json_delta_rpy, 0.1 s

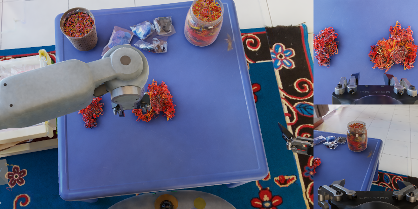R 302 -334 191, 78 22 -58, 26 -97 -1, 104. L 377 62 89, -1 0 -100, 2 -100 0, 49. Camera 117 26 994, 29 -3 -96, -11 -99 0

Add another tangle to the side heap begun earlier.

{"left": {"position": {"x": 0.8, "y": -4.4, "z": 1.7}, "rotation": {"roll": 0.1, "pitch": -0.2, "yaw": 0.1}, "grip": 0.50}}
